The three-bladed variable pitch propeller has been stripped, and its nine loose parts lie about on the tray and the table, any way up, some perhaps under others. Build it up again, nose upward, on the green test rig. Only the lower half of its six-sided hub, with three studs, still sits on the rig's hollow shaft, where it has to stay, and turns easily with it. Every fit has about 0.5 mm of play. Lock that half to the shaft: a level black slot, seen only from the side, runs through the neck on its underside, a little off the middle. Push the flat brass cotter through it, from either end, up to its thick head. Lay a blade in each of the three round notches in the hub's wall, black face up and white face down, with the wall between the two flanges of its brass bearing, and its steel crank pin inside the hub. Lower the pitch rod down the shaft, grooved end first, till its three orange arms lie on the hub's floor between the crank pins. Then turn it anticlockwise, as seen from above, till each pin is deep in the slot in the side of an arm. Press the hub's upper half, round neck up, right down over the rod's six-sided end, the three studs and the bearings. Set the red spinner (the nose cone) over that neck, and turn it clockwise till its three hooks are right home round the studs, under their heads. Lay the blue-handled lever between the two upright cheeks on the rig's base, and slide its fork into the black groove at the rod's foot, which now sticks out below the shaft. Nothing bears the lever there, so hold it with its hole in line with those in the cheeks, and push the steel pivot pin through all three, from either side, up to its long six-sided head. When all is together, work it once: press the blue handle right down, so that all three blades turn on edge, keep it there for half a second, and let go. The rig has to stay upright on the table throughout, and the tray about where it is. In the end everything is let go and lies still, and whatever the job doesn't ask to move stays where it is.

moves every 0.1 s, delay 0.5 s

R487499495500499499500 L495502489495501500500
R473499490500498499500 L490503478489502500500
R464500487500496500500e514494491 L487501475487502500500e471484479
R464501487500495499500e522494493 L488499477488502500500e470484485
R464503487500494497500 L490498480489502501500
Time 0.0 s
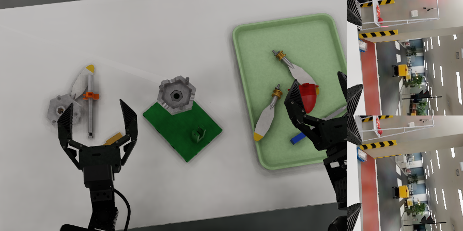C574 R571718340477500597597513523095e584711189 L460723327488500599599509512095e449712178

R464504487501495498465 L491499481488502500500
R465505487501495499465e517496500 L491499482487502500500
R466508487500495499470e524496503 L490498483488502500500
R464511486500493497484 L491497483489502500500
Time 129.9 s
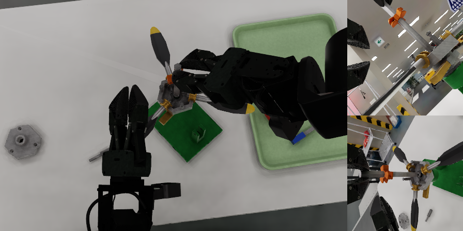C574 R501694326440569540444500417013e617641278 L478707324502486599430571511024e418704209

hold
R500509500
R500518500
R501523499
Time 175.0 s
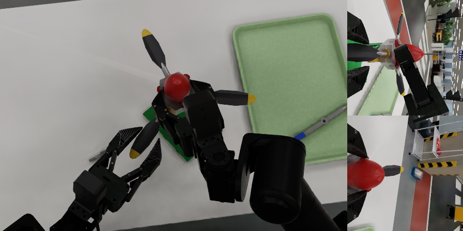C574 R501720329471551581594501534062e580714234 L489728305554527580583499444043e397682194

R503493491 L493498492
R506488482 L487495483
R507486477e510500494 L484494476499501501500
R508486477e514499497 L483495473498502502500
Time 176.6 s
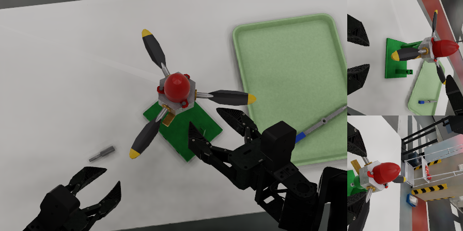C574 R515716310440542568580532551063e617703215 L467734282547567558573507432031e389624218

R527517504483504497500 L498518517490507513500
R526516504484506495500 L499519519489506513500
R522515502485507495500 L502518521489507513500
R521515502486509493500 L502517524490507514500
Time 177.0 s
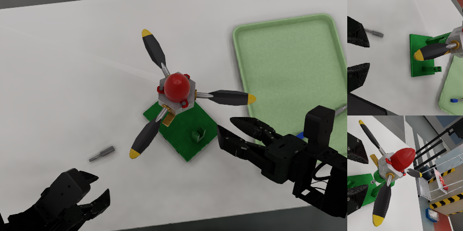C574 R526724309431547555572549549035e627695213 L462741280538582542567507426029e393618226

R518514501487510492500 L504517526489506514500
R517513501488511492500 L505517528489506513500
R515511501490511492500 L506517532491506511500
R512510501492510493500 L506517533493504509500
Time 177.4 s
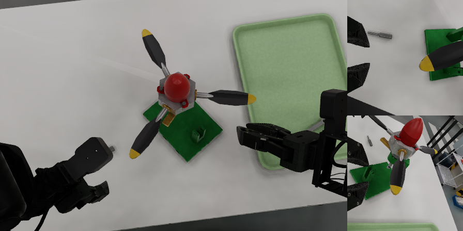C574 R537732309437565544578557528029e630692220 L460749287523595522558505418029e408615249

R507507500495508495500 L504514526495503507500
R508508500495510494500 L502507513498501504500
R511509500493513492500 L500502504e492510501
R510510499493514492500 Le485510498
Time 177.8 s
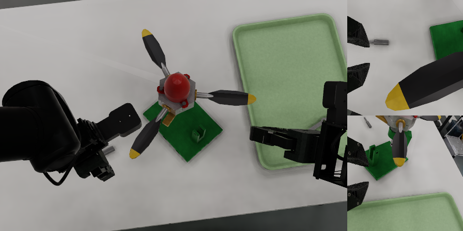C574 R545738309454579540587549505029e630692224 L462756298506600504550500413029e428616267

R510510500495514492500
R510510499496515492500
R509509499496515492500e492506507
R508510499496515492500e494503510
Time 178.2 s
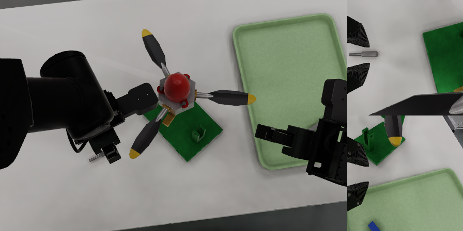C574 R551742310470587539591538486029e626695225 L462760304499600499547499412029e438621273

R512510500497515491500 Le491505498
R510511500498515491500 Le490506498
R515512499499514489500
R519513498499515488500
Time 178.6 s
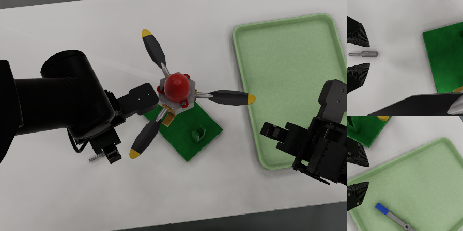C574 R556747310490592537589525462029e623698228 L463760304500600499548499412029e435623273

R522513499499516487500e495439578
R527514501500518486500e480440579
R531512503502518486500e472448570
R530509504502515486500e470459555 Le493505498
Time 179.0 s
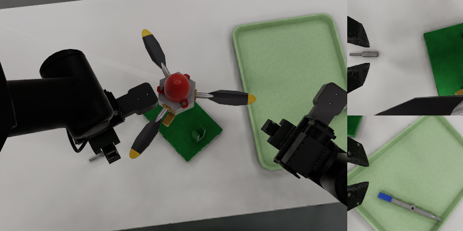C574 R559750310509593535580514442029e624690242 L463760304500600499548499412029e434624272

R525506505503510489500e474473537 Le493505498
R512504505502505493500
R506504502501505496500
R506504502501505497500
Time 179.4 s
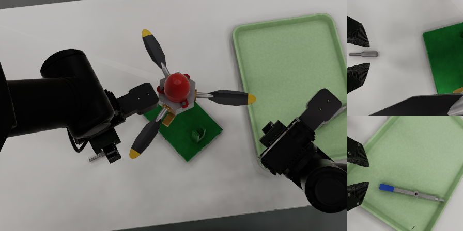C574 R563755309524593529568505427029e622675263 L463760304500600499548499412029e433625272

R506504501501505497500
R506504501501505497500e484495512
R502502502500502498500
R500500503
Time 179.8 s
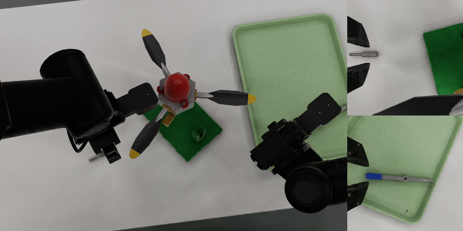C574 R570758310538588528559501419029e613666275 L463760304500600499548499412029e432626272

hold
hold
hold
R503506502500500499500 L500507501
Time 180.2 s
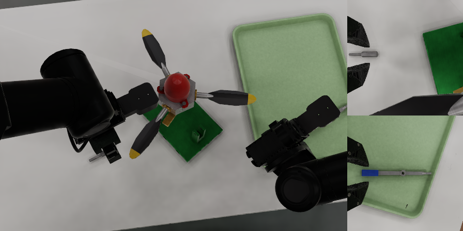C574 R572759310542587526554499416029e609665278 L463760304500600499548499412029e432626272

R504511504 L500513502
R504512502499500498500 L501513501500499501500
R503510501e491496506 L500510500
R503508501e492494507 L500509499
R503505503 L500508499
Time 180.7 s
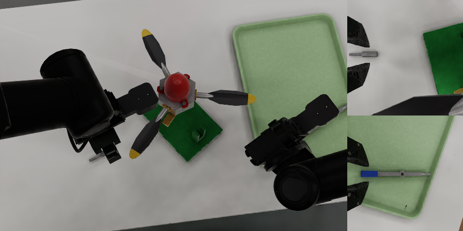C574 R572760311543586527554499416029e608665279 L463761305500600499548499412029e432627272

R503505502 L500508500e497510500
R504507501 L500508500e496511500
R503507501e497497503 L501508499
R503505500e496495504 L501504499
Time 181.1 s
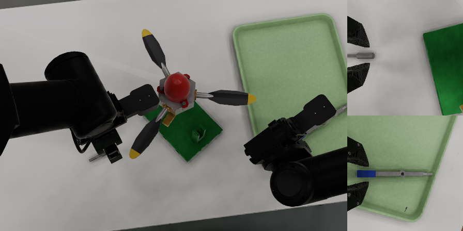C574 R574764312544586525554497416029e606666280 L463765305499600499549500413029e433630273

R501500502501500500471 L501501500500500500476
R500499501500500500471 L501500501500500500476
R500499500500500500480 L501500500500500500483
R500499500500500500487 L501500499500500500493
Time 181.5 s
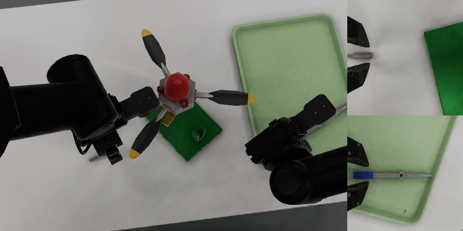C574 R575767313544586526554497416029e605666280 L463768305499600499549500413029e433633274

R500500500500500500487 L501500499500500500493
R500500500500500500487 L501500499500500499493
hold
hold
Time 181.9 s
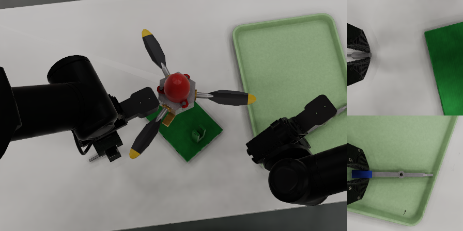C574 R575767313544586526554497416014e604665281 L462768305499600499549500413013e433634274

hold
hold
R501488500 L500488500
R501477500 L500476500
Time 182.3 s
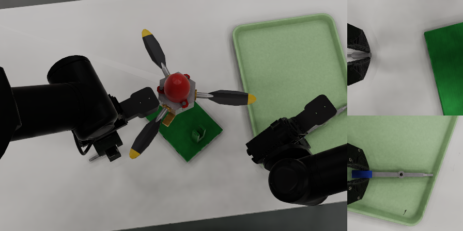C574 R575767313544586526554497416014e605664281 L462768305499600500549500413013e432633273

R498475502501497504490 L501467498500503501490
R497479501502494508490 L504464494500506500490
R495481498502492512490 L506466488500512500490
R492480497502491515490e542480474 L505469486501517500490
R491481496501490516490e543482468 L507472482500520500490
R491482496502490515490 L506474483500520500490
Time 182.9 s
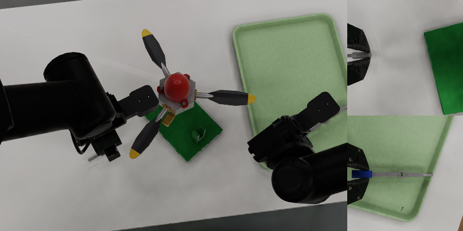C574 R574760313542587527556499417014e609660280 L463761304499600499547500412013e431628272

R492484495502491515490 L506477483500519500490
R491486495502491516490 L505479483500519500490
R492486496502491516490 L505480483500520499490
R493487496502491515490 L505481484501520499490e493483487
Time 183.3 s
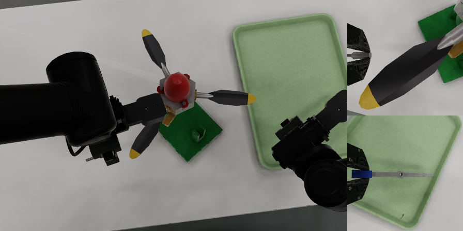C574 R570753311519593533566512426014e623653271 L466748298499600499526499404013e430617268

R492488497502491515490 L504482484501519500490
R492489497502490515490 L506483483500519500490
R494489498503491515490 L506483485500519500490
R494490499503491515490 L505484485500519500490
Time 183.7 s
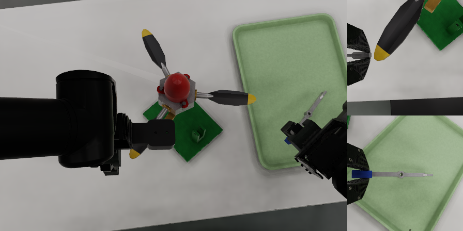C574 R565748309492593535573529438014e637649256 L469739291500600499497499400013e429608263

R493491498502491515490 L505485486500519500490
R493491498502491514490 L505485485500519500490
R492492498502490514490 L506485486501519500490
R491493497502490515490 L506486486501519500490
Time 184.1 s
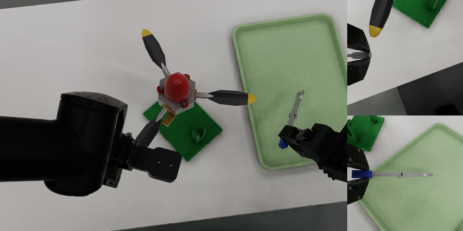C574 R559743306465588533573548451014e645647241 L472732284500600499469499405013e427602258

R492494498502490514490 L507486486500520500490
R491495495501489514490 L507486486500520500490
R489496494501489514490 L508487487500519500490
R489498493501490514490 L509488487500519500490
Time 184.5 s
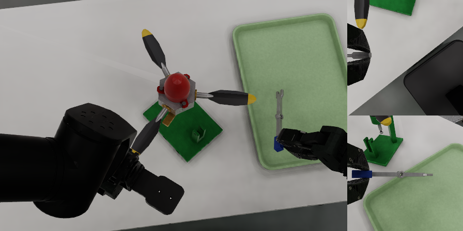C574 R554740303441576527567565463014e647647236 L475726278500600499443499418013e427596253

R488498492501489514490 L511489488501519499490
R488499492501489514490 L513489488501519499490
R486499492501489514490e487514525 L516494492500520500490
R486500490501489514490e485517525 L518499497500520500490
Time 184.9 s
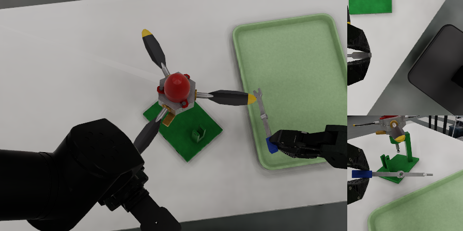C574 R549735302422560519555580475014e645647241 L478721271499600498421499438013e427591249

R484499492501489515490 L517506504500519499490
R483500491501488515490 L516511509501519499490
R481504490501488514490 L513514513501519500490
R481507490501489514490 L511515514500519500490e507519522
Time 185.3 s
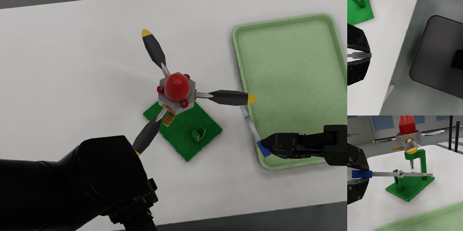C574 R544733298409541506540590484014e640650250 L484717266500600498407499463013e429589248

R485512492501490513490 L510516517500519499490e503523522
R489516494501492511490 L510517517500519499490
R493521497500495506490 L509517517500519499490
R497524498500497503490 L508518518500519499490
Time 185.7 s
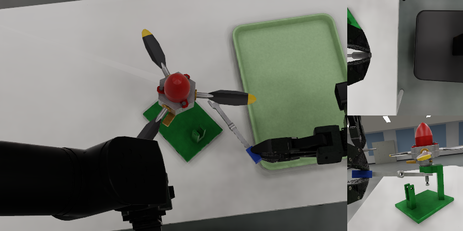C574 R539732295403522493522597491014e633656260 L489720268500600499401499488013e434591253

R499516499 L507518519500518500490e504527519
R499507498e498508498 L507519520500518500490e502531519
Re502504496 L509520520500518498490
L508520521500519499490
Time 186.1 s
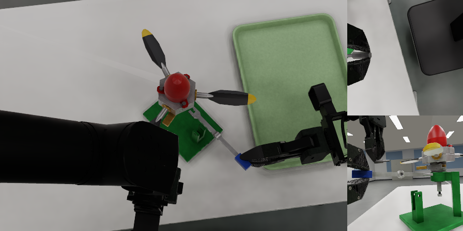C574 R533737292402504479505600494014e622665269 L493728275500600499402500522013e437600262

L507522522500519500490
L507521523500517500490e506533514
L505514516500510500490e496530510
L506511512500505498490
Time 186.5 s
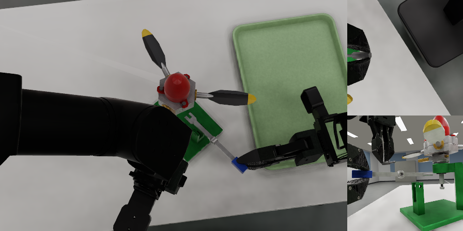C574 R533741292403503478504600494014e618669270 L495736282500600499412500548013e441609269

L505511512500504499490
L503511512500503500490
L503509510500503500490e497519504
L502507508e493521503
